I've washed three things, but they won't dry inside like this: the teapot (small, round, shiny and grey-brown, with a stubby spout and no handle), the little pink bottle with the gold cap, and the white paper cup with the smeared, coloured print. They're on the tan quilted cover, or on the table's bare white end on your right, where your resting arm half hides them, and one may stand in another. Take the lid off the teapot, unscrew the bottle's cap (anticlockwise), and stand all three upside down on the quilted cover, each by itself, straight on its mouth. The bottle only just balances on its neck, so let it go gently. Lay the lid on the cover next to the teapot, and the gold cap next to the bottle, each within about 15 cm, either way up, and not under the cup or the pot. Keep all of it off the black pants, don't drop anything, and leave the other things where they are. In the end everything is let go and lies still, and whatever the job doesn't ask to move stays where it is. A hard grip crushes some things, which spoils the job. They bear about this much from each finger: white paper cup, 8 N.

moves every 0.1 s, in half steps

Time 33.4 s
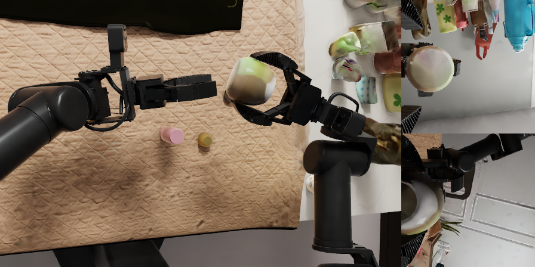C612 R579656257406506533531475592086e628635155 L578659254593466511468407485105e465626209

L582466508
L567472507
L541482507
L522488505
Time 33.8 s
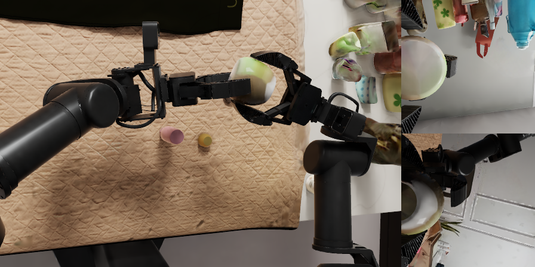C612 R579655257406506533531475592086e628635155 L589654255593465510467407485105e471627211

L507496503
Le504506493
hold
hold
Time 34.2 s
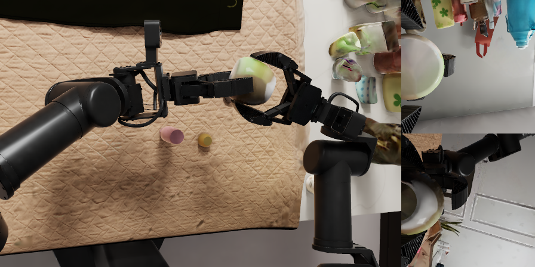C612 R579655257406506533531475592086e628635155 L590653255593465510467407484105e472628210

hold
hold
L501502498498502500464
L500502498498502500464
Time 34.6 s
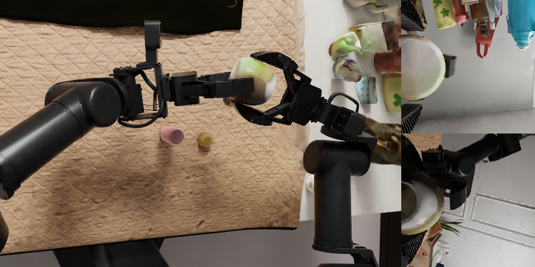C612 R579655257406506533531475592086e628635155 L590654255593465510467407485095e472628210

L500500502498500500468
L500498502500500500482
L500500502500500500484
L500500502500500500484
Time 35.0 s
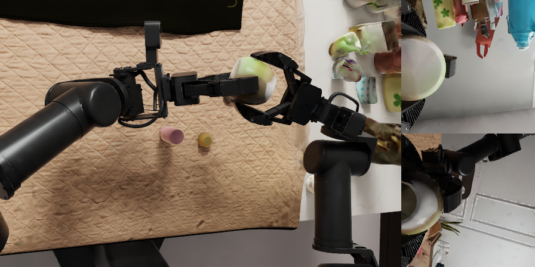C612 R579655257406506533531476592087e628635155 L590654255593465510467407485086e472628210

R500500498500500500519 L500498502500500500484
R500500498500500500519 L500498500
R501502498500500500517 L498498500
R503504497498500500509e524492498
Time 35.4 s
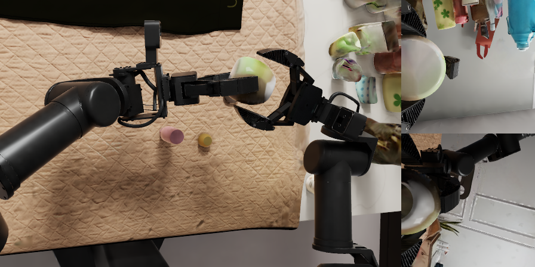C612 R579655257406505533531475592104e628634155 L590654255593466510467407485086e472628210

R526502490e536486494
R548504478
R585498468 L493504504503502503490
R610494460497504497500 L487510505508504506490
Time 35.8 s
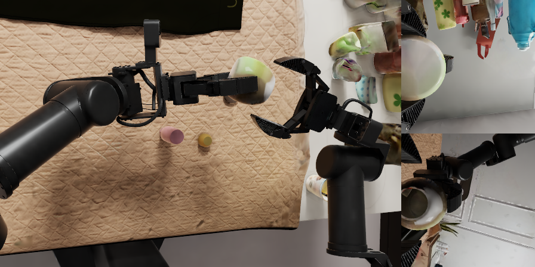C612 R590654252405505532530476592105e635631151 L589654255594466509468407484086e471627211

R619490445491510490500 L483530508523510519490
R612484433486512485500 L483546506538516530490
R606484418481514480500 L487552507548522540490
R603488414478516478500 L495554505554524547490
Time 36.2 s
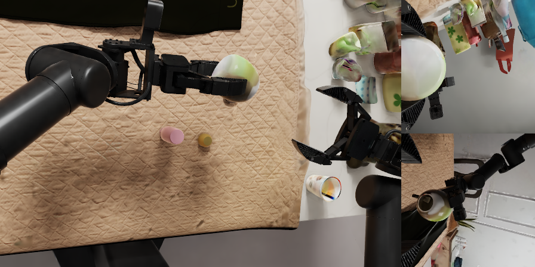C612 R612651238410519539536481592105e644619136 L586664256599490490487409461086e470621218

R602496408478516476500e513426407 L497552503556526546490
R602500410478518476500e499432416 L496550501556526546490
R603500412478518478500 L498554500556526546490
R603500412477518479500 L498552500556528544490e506466534
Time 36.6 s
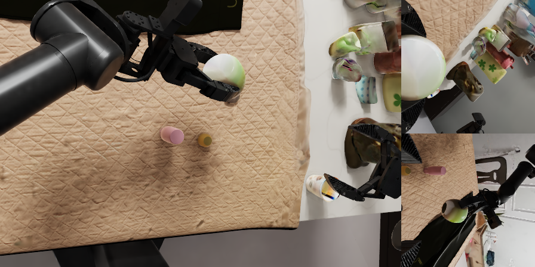C612 R633651220419539544544489589105e645606120 L585677256592531476505431428086e469612227

R603500412478518478500 L498552500556528544490e511470530
R600500411478518478500 L502546501556526544490
R603502412478518476500 L502546501556526544490
R605502412478518476500 L500548498556528544490
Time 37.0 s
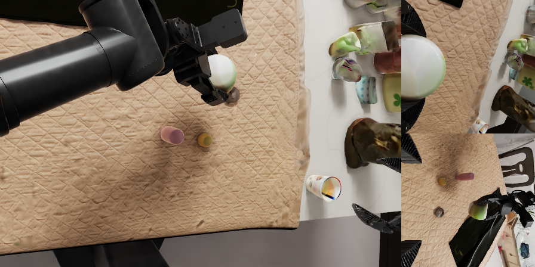C612 R652652202432558545553495585105e643595111 L584688257571568481507467406086e474606234

R598512419478518478500 L498554499553526543490
R591524425478518478500 L500556498551526541490
R572560440478516478500 L501564496536520531490
R557592456478518478500 L501572496523512519490e547528489
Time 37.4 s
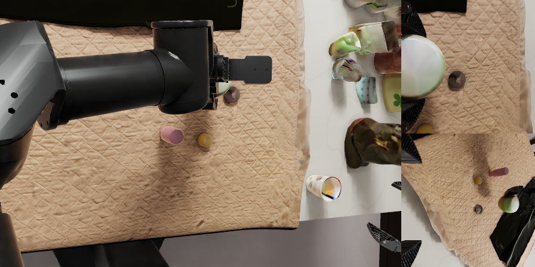C612 R670661187449575542562499579105e641590108 L585700257550587497496498400086e484603238

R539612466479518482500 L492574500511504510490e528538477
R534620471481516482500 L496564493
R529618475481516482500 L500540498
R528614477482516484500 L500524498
